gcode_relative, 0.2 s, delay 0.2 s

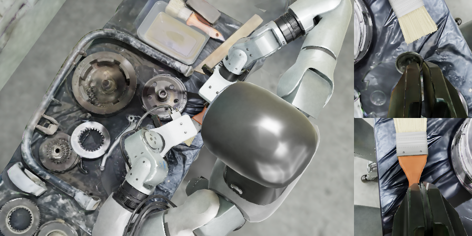R 141 -69 54, 1 63 -77, 100 -5 -2, 0. L 154 62 78, -19 -31 -93, -89 45 3, 3. Camera 97 116 930, 9 -12 -99, -80 -60 0

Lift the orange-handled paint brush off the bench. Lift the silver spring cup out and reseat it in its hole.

T1 G91 G1 X-1.9 Y1.4 Z-5.9 A0.7 B-1.0 C1.9 S29.0
T2 G91 G1 X0.0 Y0.0 Z0.0 A0.0 B0.0 C0.0 S0.0
